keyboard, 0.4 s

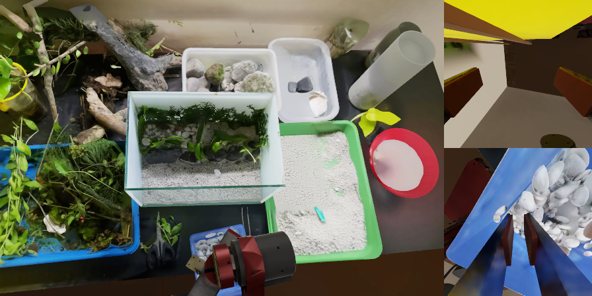R 49 735 -51, 1 99 -12, 54 10 83, 12. L -542 387 -122, -3 96 29, 9 29 -95, 92. Camera 780, 9 94 32, 99 -10 0

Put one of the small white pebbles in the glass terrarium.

R> f3 x1
